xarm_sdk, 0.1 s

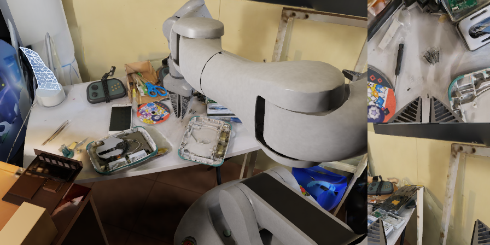R 355 -250 225, 93 2 -36, 2 -100 -2, 119. L 595 119 36, 0 0 -100, -84 -55 0, 11. Camera -169 495 815, 64 -33 -69, -45 -89 0
right.set_servo_cartesian([354.8, -250.1, 225.5, -177.2, -68.8, -1.7])
right.set_gripper_position(844)
left.set_servo_cartesian([595.1, 119.0, 35.9, -179.8, 0.1, -56.7])
left.set_gripper_position(77)

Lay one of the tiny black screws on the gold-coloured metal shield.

right.set_gripper_position(843)
left.set_servo_cartesian([595.0, 118.8, 35.9, -179.9, 0.1, -56.7])
left.set_gripper_position(75)
